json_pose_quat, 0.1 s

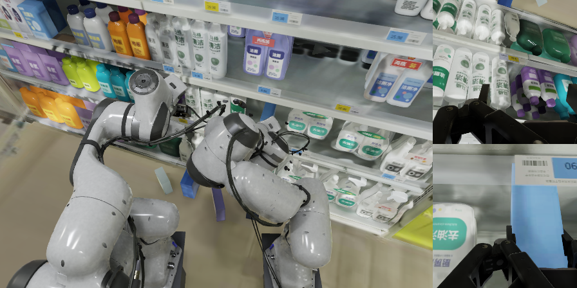R 544 -188 532, 70 -24 -67, 32 95 -1, 49. L 349 182 828, 49 2 -87, 1 100 2, 89. Camera -319 -20 1559, 60 4 -80, 3 -100 -3
{"right": {"position": [0.544, -0.188, 0.532], "rotation": [0.402, 0.145, 0.901, -0.070], "gripper": 0.049}, "left": {"position": [0.349, 0.182, 0.828], "rotation": [0.251, 0.006, 0.968, 0.011], "gripper": 0.089}}

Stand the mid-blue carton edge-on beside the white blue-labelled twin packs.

{"right": {"position": [0.543, -0.184, 0.583], "rotation": [0.422, 0.141, 0.893, -0.069], "gripper": 0.009}, "left": {"position": [0.364, 0.183, 0.783], "rotation": [0.222, 0.019, 0.975, 0.007]}}
